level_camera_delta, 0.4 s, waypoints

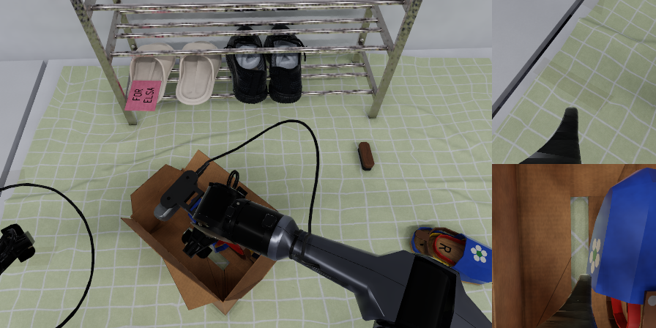R -60 658 287, -9 95 31, 64 -18 74, 73. L -398 566 202, -36 75 55, 83 -1 56, 80. Camera 777, 0 84 54, 100 0 0

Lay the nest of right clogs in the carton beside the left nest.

R478397508514500524501 L500500500500500500501
